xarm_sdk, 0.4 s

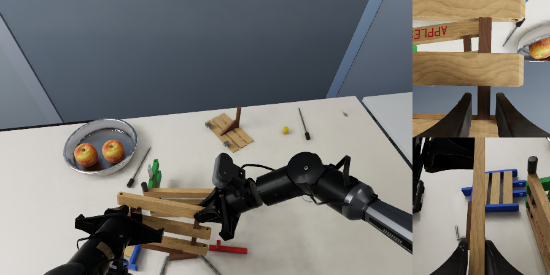R 245 -5 215, 0 82 -57, 93 -22 -31, 12. L 266 139 206, 77 -14 -62, 24 97 8, 22. Camera 0 7 746, 65 -7 -76, -10 -99 0
right.set_servo_cartesian([244.8, -4.7, 214.7, -151.6, -49.5, 54.5])
right.set_gripper_position(102)
left.set_servo_cartesian([266.1, 138.7, 206.4, 173.0, 51.0, 160.5])
left.set_gripper_position(191)

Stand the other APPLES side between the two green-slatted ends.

right.set_gripper_position(0)
left.set_servo_cartesian([237.5, 144.4, 230.6, 172.5, 51.0, 159.7])
left.set_gripper_position(197)
